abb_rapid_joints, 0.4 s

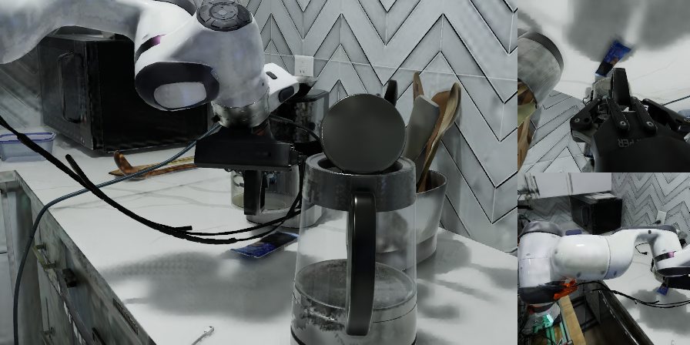R joints 90 -48 -106 -96 -10 124 -75, 639 -266 131, 38 46 -80, -77 63 0, 29. Camera 175 -1151 404, 45 86 -25, 88 -47 0
MoveAbsJ [90.2,-47.8,-106.1,-96.0,-9.7,123.9,-74.7], vmax, fine, tool0;
g_MoveTo 29.3;

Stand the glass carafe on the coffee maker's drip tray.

MoveAbsJ [102.6,-49.2,-110.8,-89.4,-10.7,126.3,-68.8], vmax, fine, tool0;
g_MoveTo 0.2;
